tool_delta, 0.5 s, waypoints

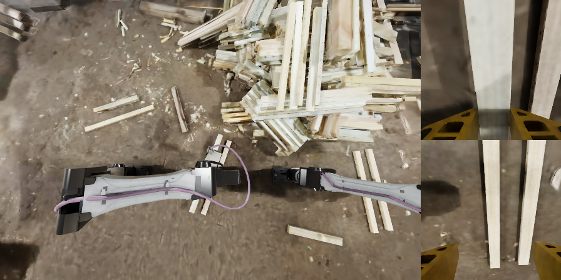R 738 466 -146, 2 100 -2, 100 -1 3, 61. L -19 549 -55, -1 100 -1, 93 1 -36, 23. Camera 606, -1 99 16, 100 1 0

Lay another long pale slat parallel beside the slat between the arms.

R503501514503504501501 L500499500500500500486
